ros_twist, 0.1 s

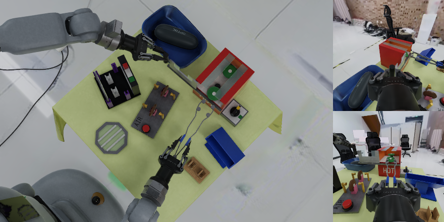R 546 -130 94, 92 25 -29, 26 -97 -2, 33. L 688 114 181, 52 -67 -53, -79 -61 0, 19. Camera 361 -228 1448, 15 16 -98, 72 -69 0

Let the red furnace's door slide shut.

right_twist: {linear: {x: 0.000, y: 0.000, z: 0.000}, angular: {x: 0.00, y: 0.00, z: 0.00}}
right_gripper: {position: 0.048}
left_twist: {linear: {x: 0.000, y: 0.000, z: 0.000}, angular: {x: 0.00, y: 0.00, z: 0.00}}
left_gripper: {position: 0.013}
